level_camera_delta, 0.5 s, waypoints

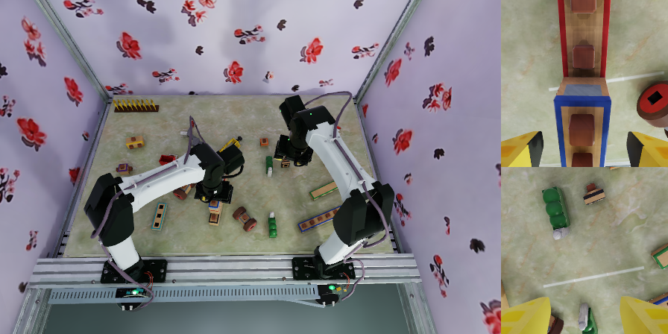R 140 727 432, -6 99 15, 98 9 -20, 48. L -99 811 328, -2 100 -1, 99 2 -14, 58. Camera 912, 2 88 48, 100 -2 0

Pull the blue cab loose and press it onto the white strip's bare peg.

R500498501501500500499 L499521502501501499499
